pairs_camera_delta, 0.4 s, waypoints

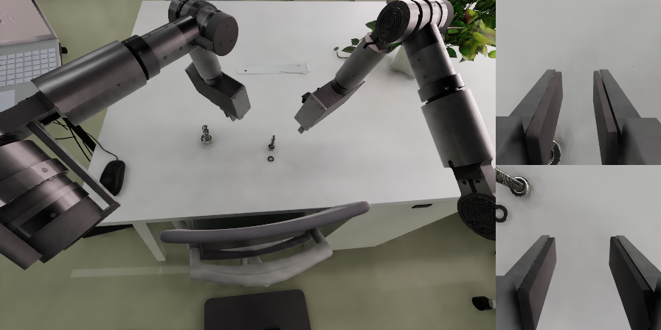R 159 -106 613, -22 37 90, 74 -54 40, 28. L -49 -143 644, 17 33 93, 75 57 -34, 15. Camera 560, 5 -53 -85

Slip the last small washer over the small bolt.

R: position x=-87 y=+68 z=+36 rotation rx=-5.0 ry=+14.1 rz=+14.4 grip=+1 | L: position x=+0 y=+0 z=+0 rotation rx=+0.0 ry=+0.1 rz=+0.0 grip=+1
